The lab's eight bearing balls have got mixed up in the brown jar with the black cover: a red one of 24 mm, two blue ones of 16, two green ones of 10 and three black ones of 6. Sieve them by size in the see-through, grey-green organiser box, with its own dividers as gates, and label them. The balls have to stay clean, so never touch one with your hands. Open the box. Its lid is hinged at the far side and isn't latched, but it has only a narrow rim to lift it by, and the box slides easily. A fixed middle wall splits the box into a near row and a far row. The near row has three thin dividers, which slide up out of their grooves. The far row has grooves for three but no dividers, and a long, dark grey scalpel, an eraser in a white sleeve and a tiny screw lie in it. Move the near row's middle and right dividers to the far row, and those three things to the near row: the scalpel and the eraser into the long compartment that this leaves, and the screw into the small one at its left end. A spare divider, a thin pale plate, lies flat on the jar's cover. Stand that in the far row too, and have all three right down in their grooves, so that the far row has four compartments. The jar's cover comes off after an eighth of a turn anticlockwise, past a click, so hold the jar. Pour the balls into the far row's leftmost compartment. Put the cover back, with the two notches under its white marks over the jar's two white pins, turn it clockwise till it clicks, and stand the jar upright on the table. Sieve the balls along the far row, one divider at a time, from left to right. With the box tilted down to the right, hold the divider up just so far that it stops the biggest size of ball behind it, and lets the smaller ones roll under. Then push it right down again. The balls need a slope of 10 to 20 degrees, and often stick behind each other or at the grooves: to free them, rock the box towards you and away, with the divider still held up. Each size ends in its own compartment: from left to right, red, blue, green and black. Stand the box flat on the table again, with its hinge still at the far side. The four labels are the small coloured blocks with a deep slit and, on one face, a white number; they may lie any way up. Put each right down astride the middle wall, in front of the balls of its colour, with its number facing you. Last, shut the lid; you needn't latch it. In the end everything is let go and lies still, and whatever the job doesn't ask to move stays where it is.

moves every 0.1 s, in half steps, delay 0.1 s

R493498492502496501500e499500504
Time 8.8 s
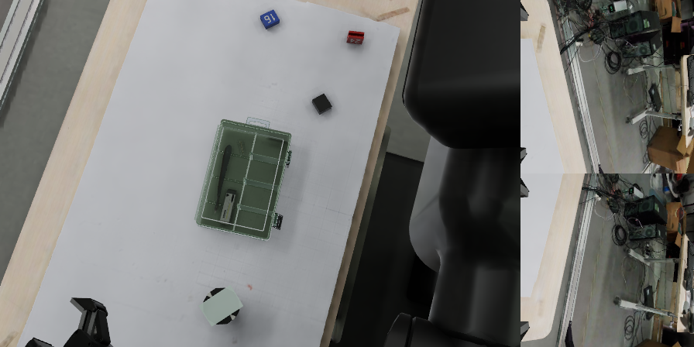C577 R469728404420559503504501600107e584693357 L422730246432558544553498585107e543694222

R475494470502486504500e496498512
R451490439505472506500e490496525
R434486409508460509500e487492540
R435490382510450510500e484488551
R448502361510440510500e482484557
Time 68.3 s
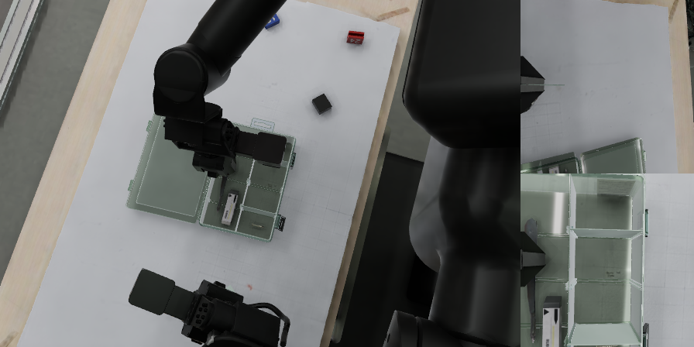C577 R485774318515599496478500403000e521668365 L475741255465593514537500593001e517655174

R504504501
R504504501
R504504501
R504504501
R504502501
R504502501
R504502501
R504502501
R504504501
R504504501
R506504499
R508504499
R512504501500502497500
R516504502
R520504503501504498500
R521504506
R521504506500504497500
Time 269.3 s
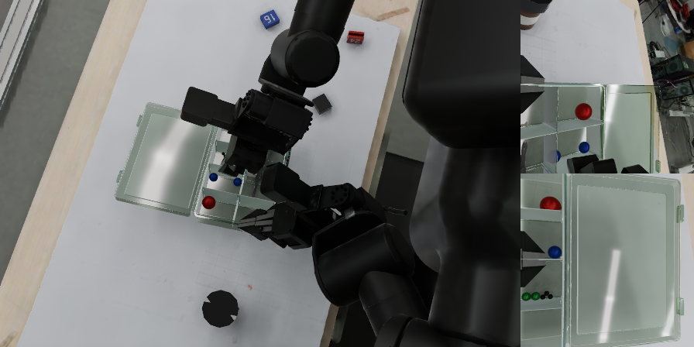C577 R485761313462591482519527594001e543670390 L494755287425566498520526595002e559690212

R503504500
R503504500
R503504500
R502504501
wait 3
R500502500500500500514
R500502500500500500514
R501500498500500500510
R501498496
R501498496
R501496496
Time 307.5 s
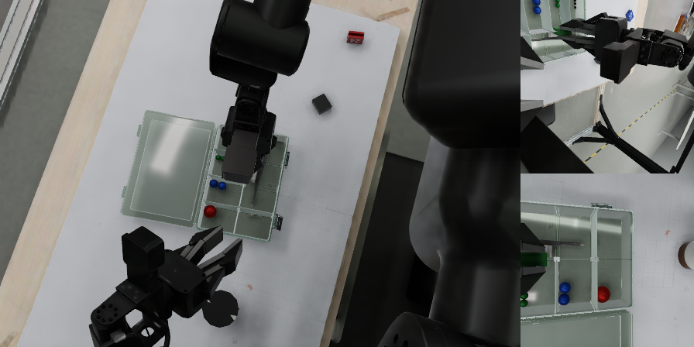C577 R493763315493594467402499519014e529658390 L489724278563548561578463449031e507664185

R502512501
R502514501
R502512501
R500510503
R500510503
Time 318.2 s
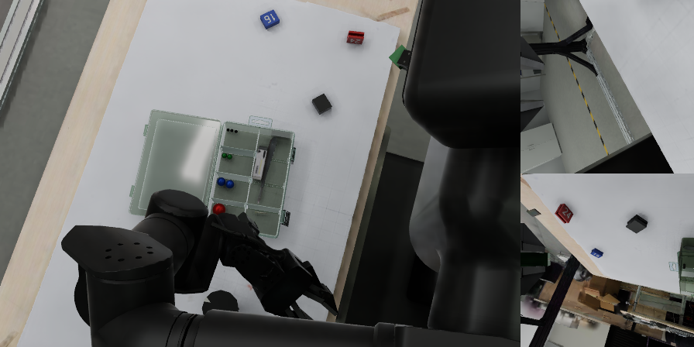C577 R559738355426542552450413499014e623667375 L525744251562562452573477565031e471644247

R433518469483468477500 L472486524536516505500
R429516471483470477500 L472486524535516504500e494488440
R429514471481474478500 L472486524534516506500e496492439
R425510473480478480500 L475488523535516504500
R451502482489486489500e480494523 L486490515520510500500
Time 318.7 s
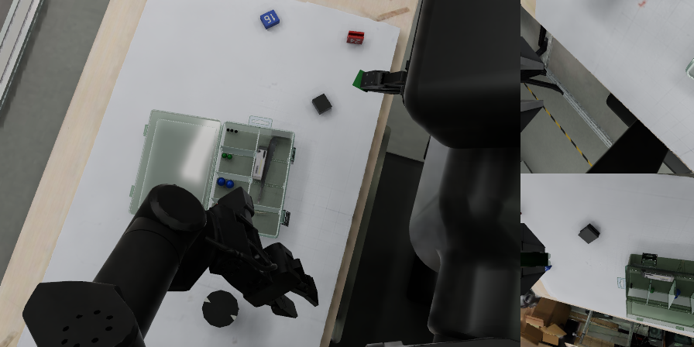C577 R544744347429566526432427499014e608670388 L517742256551578465583464542031e469639234

R449500484489490489500e496492512 L485490513519510502500
R457518477482492474500 L476490515528516506500
R451500488489496489500 L483490512520508503500
R448498485489498489500 L483490515520508503500
R448508470481496475500 L473490515529516505500
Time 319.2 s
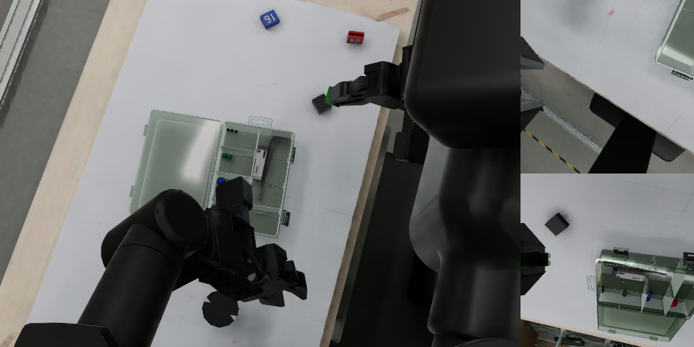C577 R533747341439579511421439501014e601670393 L512740259546586476588460525031e469636224

R446494481486498489500e482508501 L483490512520510503500
R446494481486502489500e481512495 L482490514520508503500
R452508468480504474500 L474490518529516505500
R424498464477502477500 L468486518534516506500
R421498465477502477500 L471486518534516506500
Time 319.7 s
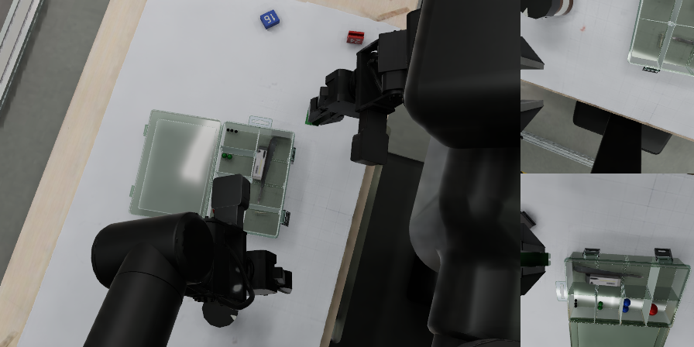C577 R522749333459591496409459510014e592674392 L506738263541591492591459503031e471633214

R423500469478502476500 L469488517534516506500
R423500469478502476500 L472488516534518506500
R448498485489502489500 L485492506518508503500
R449498484487502487500 L486492505518508503500
R447506467480502474500 L475490513529516505500
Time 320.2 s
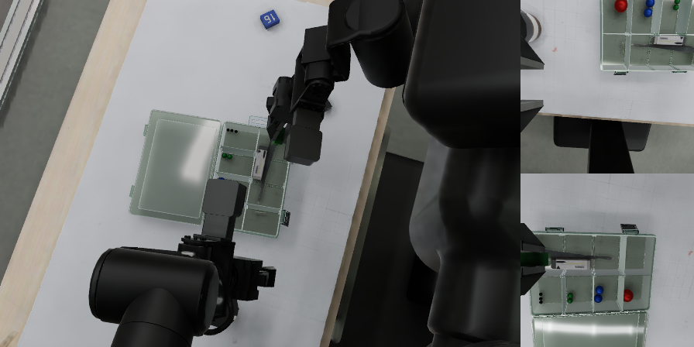C577 R508751325479596479403482516014e578679389 L500735267537592511592466480031e475629202

R430516469483504482500 L471490511529516505500
R443532469487502487500 L475492509526512505500
R467532474491502488500 L481494505519508505500e523504467
R480514490 L477494507522510504500
R492502497 L473492515530514503500
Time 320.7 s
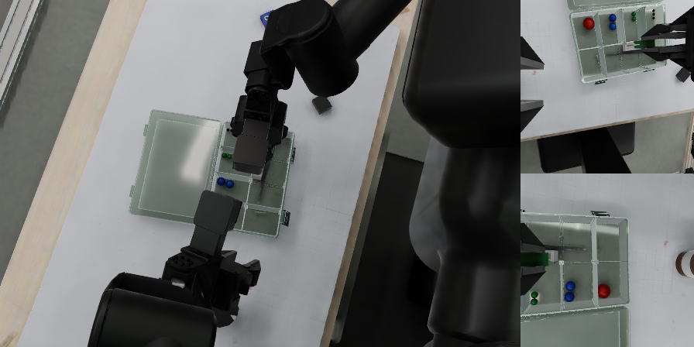C577 R498757317493594467402500519014e567684381 L494732271536589529589477460031e481627192

L471494508528514504500
L476498505522510504500
L481498505519508505500
L490502500510504500500
L491502498507504500500
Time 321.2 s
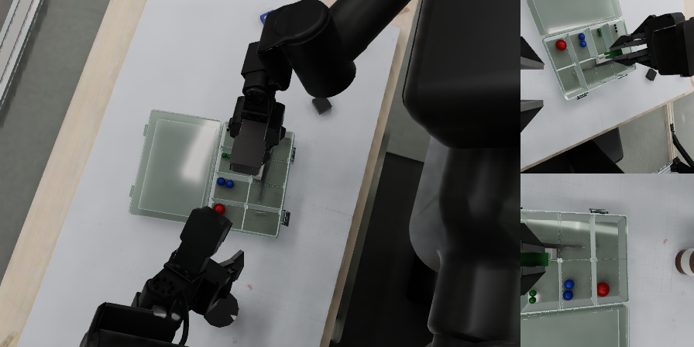C577 R497757317493594467402500519014e566684381 L488730275537582544584491446031e485629188

L488498503512506501500
L485498503513506503500
L483500502513504503500
L486500502512504501500
L491502498506502502500
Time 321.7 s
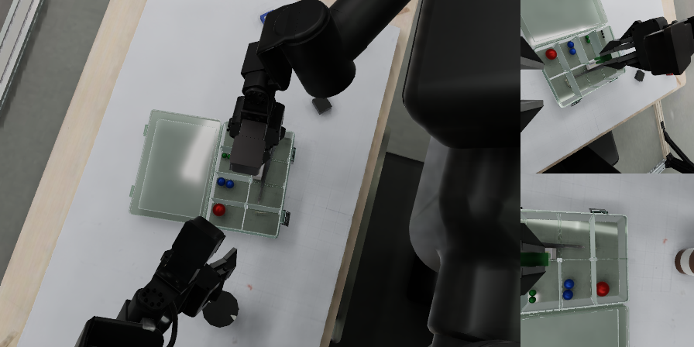C577 R497757317493594467402500519014e566684381 L485729276539577551580498441031e485630187

L496502499
hold
hold
R500506500500498500500
R499512502
R499514502500496500500
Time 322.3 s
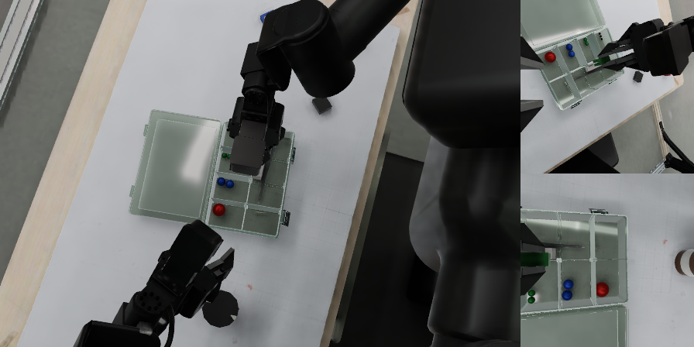C577 R497757317494594467402500518014e566684381 L485729276539577551580500440031e485631187

R499514502
R499512502
R500510500
R500510500
R502510501
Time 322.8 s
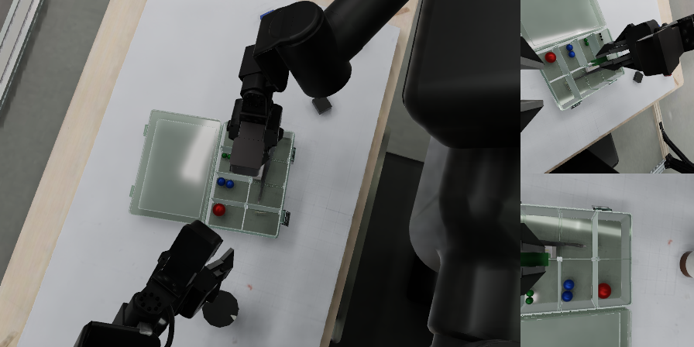C577 R496760317494594467401500517014e566685380 L485729276538577552580500440031e485631187

R503510500
R501510498
R501506498
hold
hold
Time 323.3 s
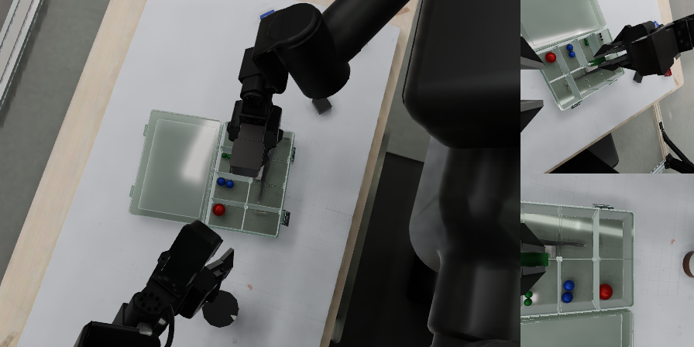C577 R496762317494594467401500517014e566685380 L485729276538577552580500440031e485631187

hold
R503510500
R503516500
R503514500
R503512500
R502514501
R502512501
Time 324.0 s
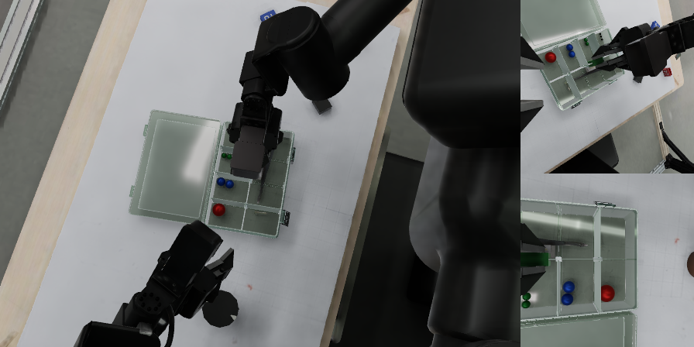C577 R497765317494594467401500517014e566685379 L484729276538577552580500440031e485631187

R500510500
R501510498
R503508500
R503506500
R503506502
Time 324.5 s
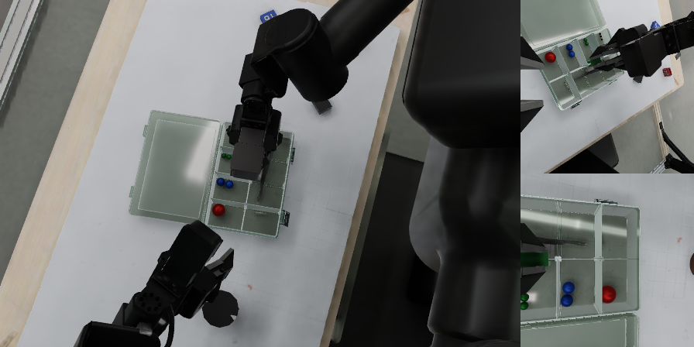C577 R496766317494594466401499517014e566686378 L484729276538577552580500440031e485631187

R503506502
R505506504
R505506504
R505506504
R505506504
R505506504
R505506504
R505506504
R505506504
R505506504
R505506504501500498536
R505506504501500498536
R503502500500500500526
R502500501500500500508
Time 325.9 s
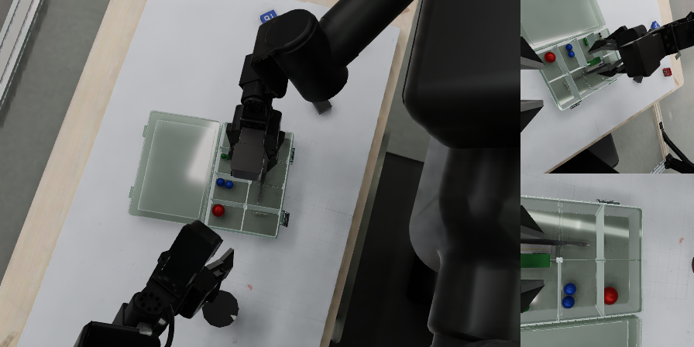C577 R496767317494594467401500517045e566686378 L484729276538577552580500440031e486631187

hold
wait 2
R502480501 L504486508508508506500
R502460501 L507470518517514511500
R512452514499510502500 L509476527523518513500
R524450528496520505500 L507490530525520517500
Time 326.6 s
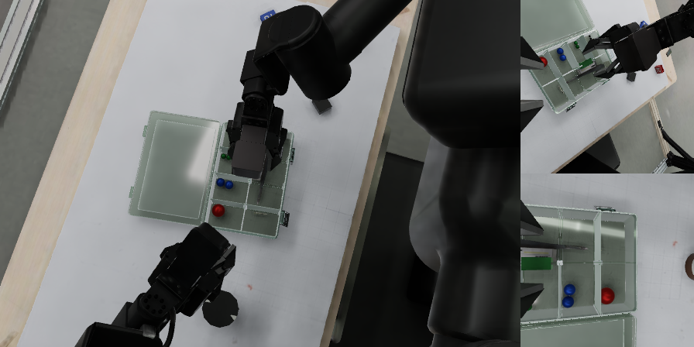C577 R497762318494594466402500518049e568685380 L485726278538574555576509435031e486631187

R541474539495530504500 L511502529523520515500
R550494543495534504500 L512502527523520515500
R559502548493536502500 L512502527523522515500
R559502548493536502500 L514500528525522514500
R557502551494536501500 L512500530526520515500
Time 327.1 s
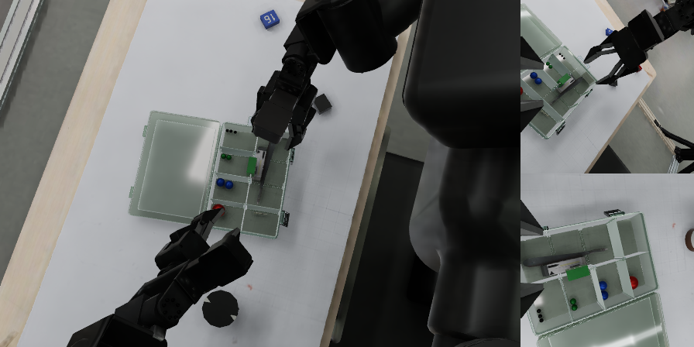C577 R507757328480592465411497545049e587681384 L487726286538566564559536428031e484634190

R558502549494536501500 L511502529525520517500
R557502551495536504500 L512502527523522515500
R558502549493536502500 L512500530523522515500
R559508551494536501500 L511500529523520515500
R553510546496534502500 L512500527522518514500
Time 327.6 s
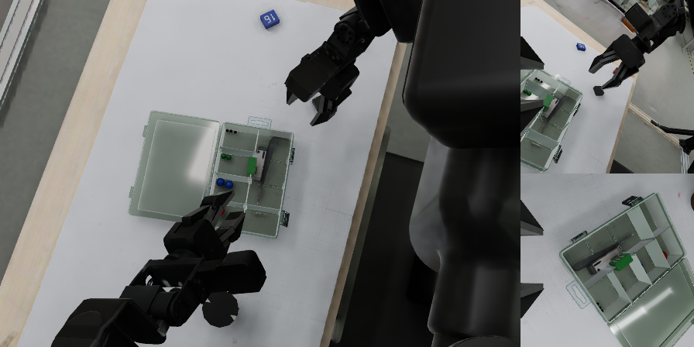C577 R520757340466589469430498571049e610673381 L490726293541557571537561430031e480639197

R538508529497522500500 L508500519514512508500
R529510525497516500500 L506500515511510506500
R525512524497516500500 L505500514512512507500
R529514525498516499500 L507498513511510506500
R521510519499514502500 L506498512508508506500
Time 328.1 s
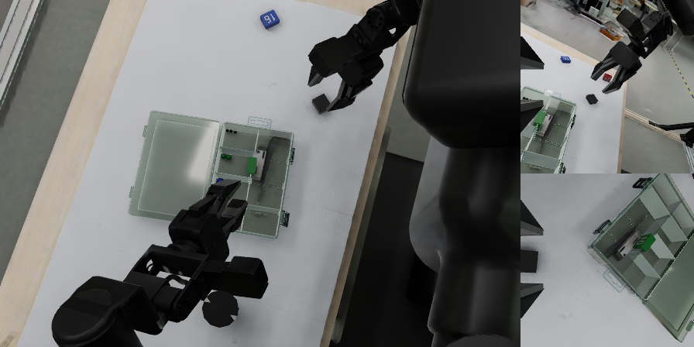C577 R528759347459587473444499583049e622668375 L491726297545551574524573436031e478642202

R518510516500512500500 L505500509506506505500
R514508511498508499500 L504500508506504502500
R505504506 L507500510508508503500
R504502505 L509498515511512506500
L508498516512512507500
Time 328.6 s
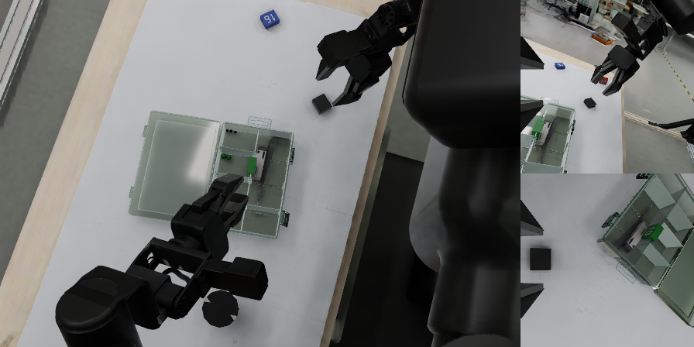C577 R531760350457587475450500587049e626666372 L492726299547548574517578440031e477643204

L506500515512510507500
L505500509506506505500
L505498504
L503498502
hold
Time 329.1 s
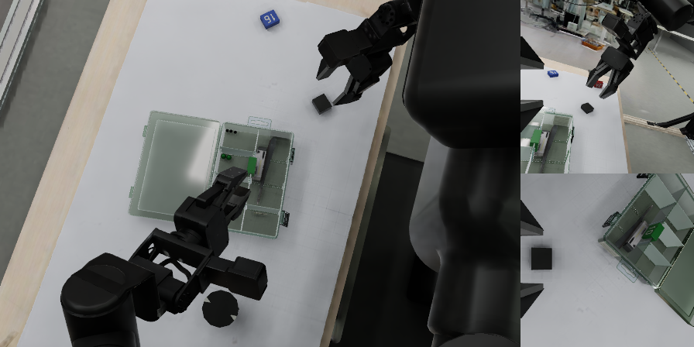C577 R531760350457587475450500587049e626666372 L493726301549545575510582444031e477644207

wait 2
R498522499
R500538497
R500536497
R497528500
R497524500
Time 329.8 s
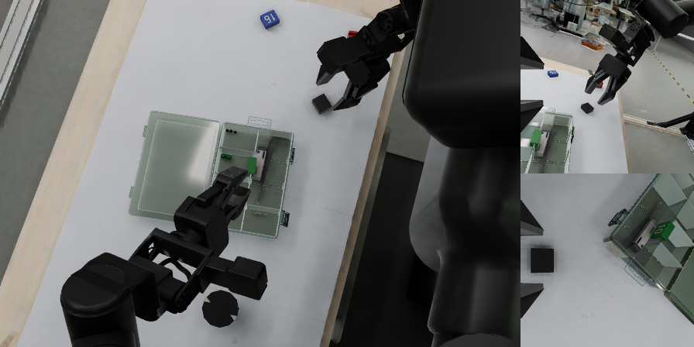C577 R532767350457587475451501587049e624668371 L493726301549545575510582444031e477644207

R499522502
R497518500
R497512500
R497512500
R497514500
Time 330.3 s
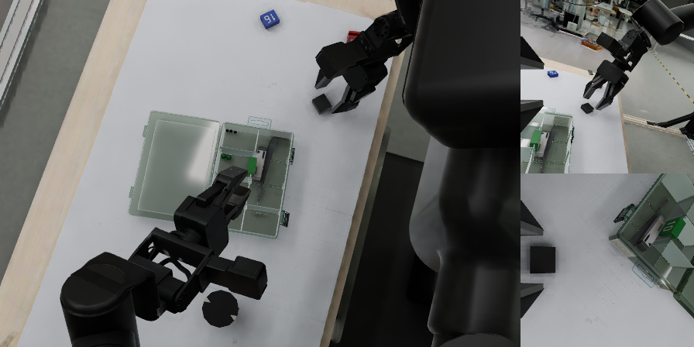C577 R532771350457587475451501587049e623670371 L493726301549545575510582444031e477644207

R497514500
R497510500
R497506500
hold
hold
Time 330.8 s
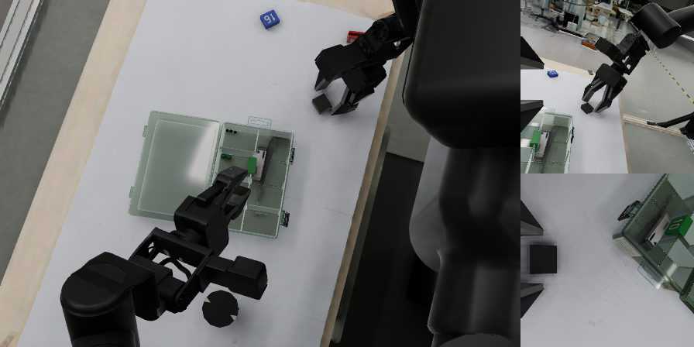C577 R532774350457587475451501587049e622671370 L493726301549545575510582444031e477644207

hold
R498500499502500501495
R500500500502500501495
R501500498500500500490
R501500498500500500490
R501500498500500500490
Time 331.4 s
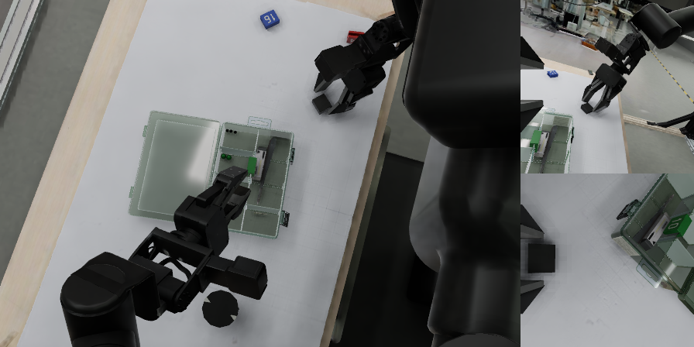C577 R531774350456587476451500587041e622671370 L493726301549545575510582444031e477644207

R503500500500500500490
R503500500500500500490
R502500501501500498490
R502500501501500498490
R500500500500500500495
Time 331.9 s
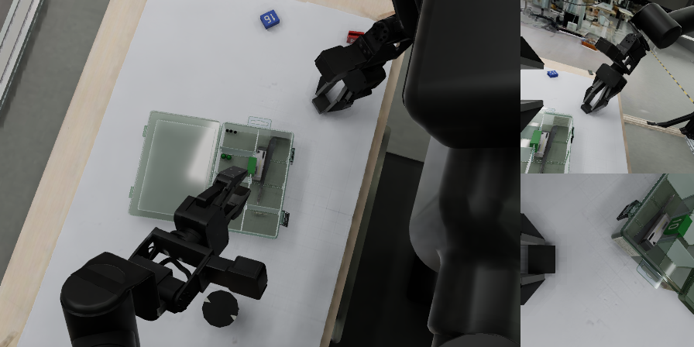C577 R531774350456587476451500587029e622671370 L493726301549545575510582444031e477644207

R500500500500500500495
R500500500500500500495
R500500500500500500505
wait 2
R498472496497498500500 L503500500
R495442494497496500500 L503498500
R494432495497494500500
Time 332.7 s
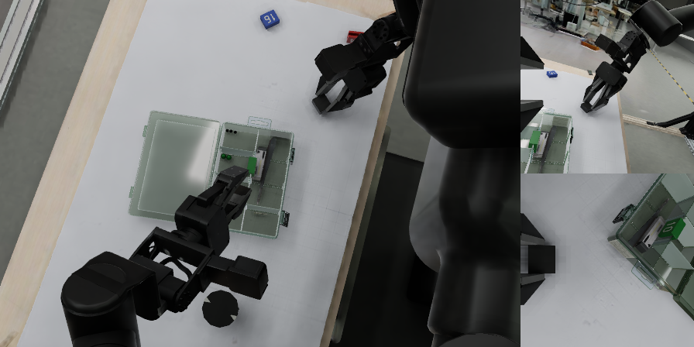C577 R531770349457586474450501587029e622670371 L494725302549545575510582444031e477644207

R481444478489484504500
R470454467484474505500
R461460465482470507500
R457462464481470508500
R461466465482472507500
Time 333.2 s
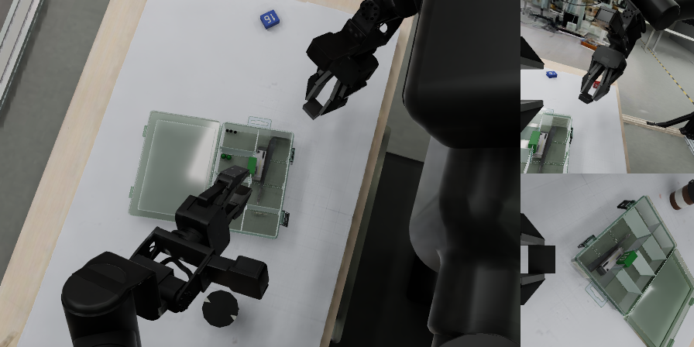C577 R525757341460580455434509575029e619669378 L494725302549545575510582444031e477644207

R461466465484472505500
R461464462482470507500
R458464465482470507500
R460466467482472507500
R458464465482472507500
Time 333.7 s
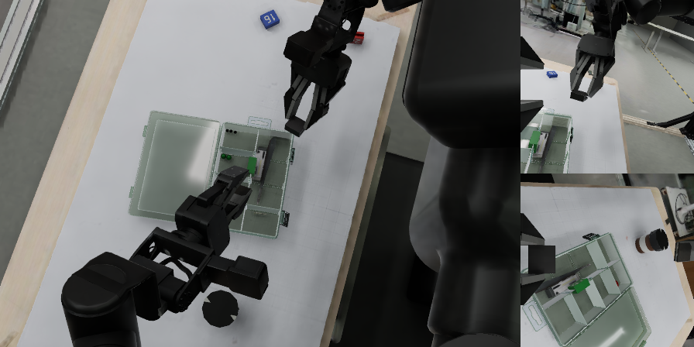C577 R516748331472568433416517552029e607673384 L494725302549545575510582444031e477644207

R460466464482472507500
R458464463481472508500
R463468466482474507500
R466472472486478505500
R473478476489482504500
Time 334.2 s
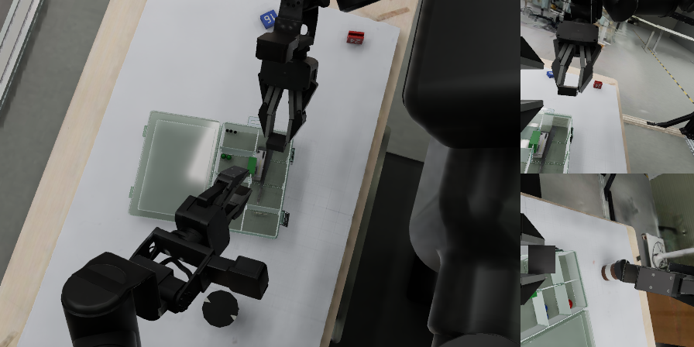C577 R507739322488555417405519526029e594679385 L494725302549545575510582444031e477644207

R483488487495490504500
R487490490496492502500
R490488487493490502500
R487488487493492502500
R489492491494494501500
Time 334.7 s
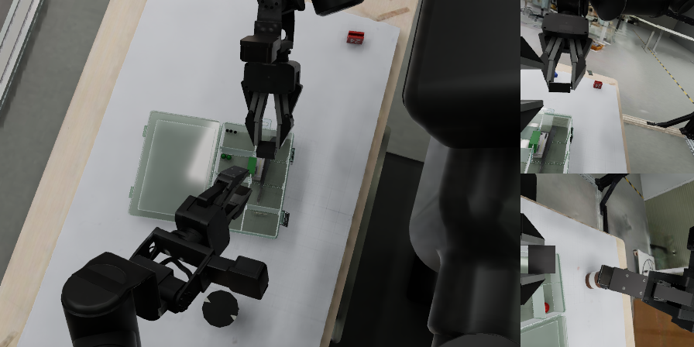C577 R503735318495549413403518516029e586682384 L494725302549545575510582444031e477644207

R492492491494494501500
R492492491496492502500
R492490491496492502500
R492492494497494500500
R495496496
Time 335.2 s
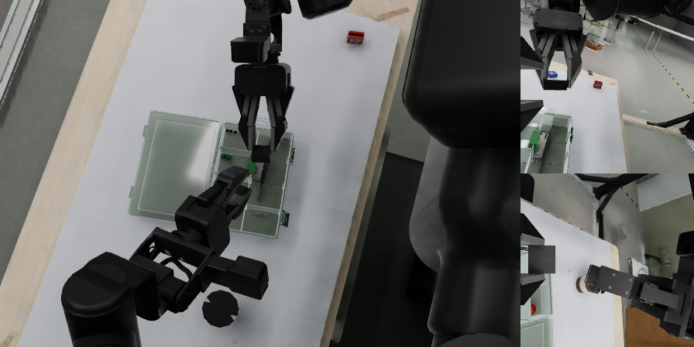C577 R501733315500545411402517509030e582683383 L494725302549545575510582444031e477644207

hold
hold
hold
L511508516
L518516529503500500500
L526514528
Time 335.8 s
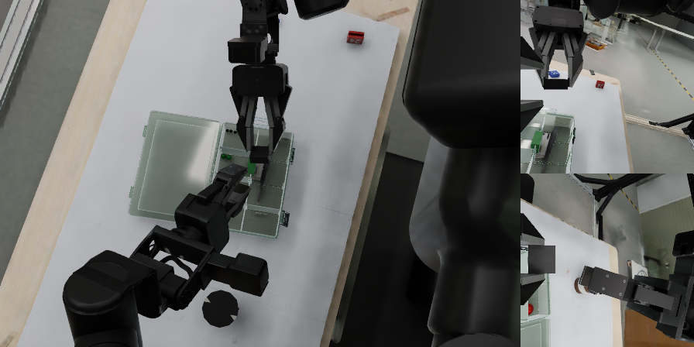C577 R500733315501545411402517508030e581683382 L494726303548545575510582444031e477645207

L519512522
L514510521
L514508518
L512508514
L510506513
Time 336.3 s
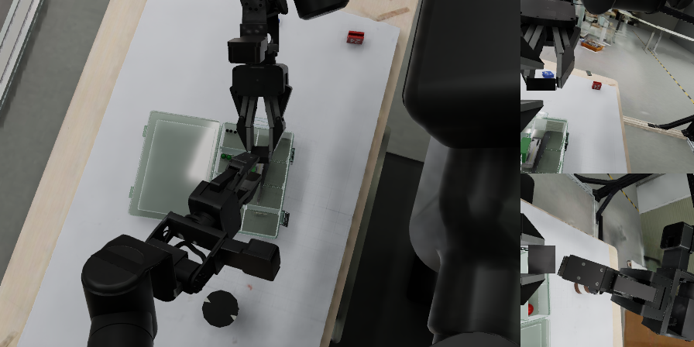C577 R500733315501545411402517508030e581683382 L498729308549544575510583445031e476648211

L510506513
L509506515
L509506512
L507502508
L504500505
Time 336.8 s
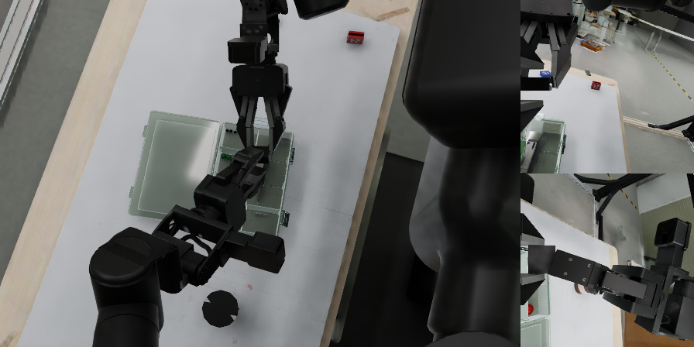C577 R500733315501545411402517508030e581683382 L499731311549544575510583445031e476649213

L505500504
L503500502
L503500502
L503500502
L503500502
L503500502
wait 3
L502498501500500500494
L502498501500500500494
L500500500500500500488
L498500499500500500488
